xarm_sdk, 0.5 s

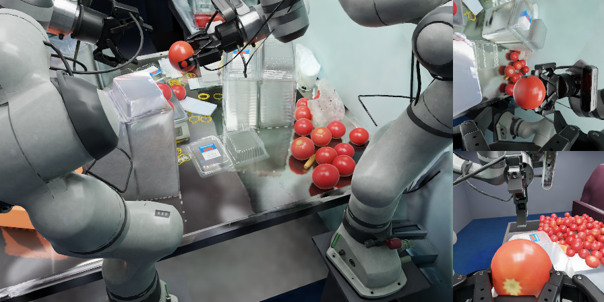R 403 77 458, 1 96 -28, 100 -3 -6, 65. L 399 159 509, 1 -86 -51, 0 -51 86, 88. Camera -538 251 1007, 70 -22 -68, -31 -95 0
right.set_servo_cartesian([403.3, 77.3, 457.8, -167.6, -73.4, 76.4])
right.set_gripper_position(628)
left.set_servo_cartesian([399.3, 159.1, 508.7, 121.0, -0.4, 0.6])
left.set_gripper_position(849)

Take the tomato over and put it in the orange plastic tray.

right.set_servo_cartesian([403.6, 92.3, 470.3, -173.7, -76.5, 83.1])
right.set_gripper_position(240)
left.set_servo_cartesian([401.4, 151.8, 510.9, 119.2, 0.2, 0.2])
left.set_gripper_position(850)
